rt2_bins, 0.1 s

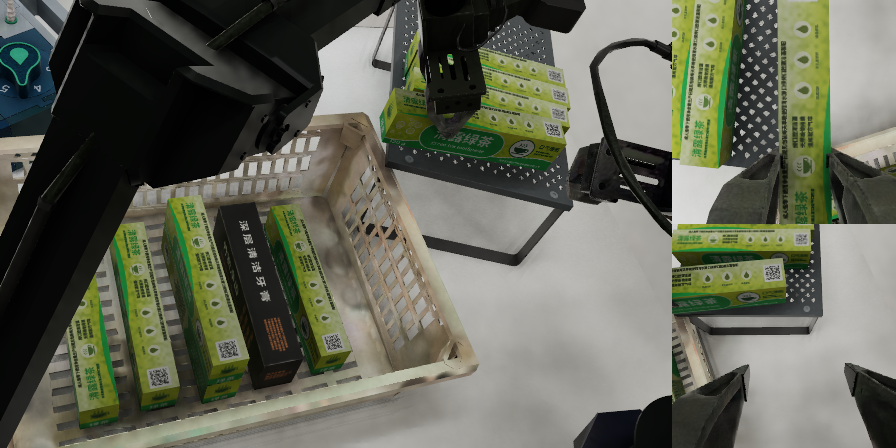R 221 -244 267, 59 -17 -79, -26 -96 1, 69. L 352 -136 217, -7 -37 -92, -99 16 2, 26. Camera -118 201 713, 54 -31 -78, -18 -95 26

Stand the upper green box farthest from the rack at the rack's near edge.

0 128 128 128 128 128 128 0 129 123 124 128 128 126 255
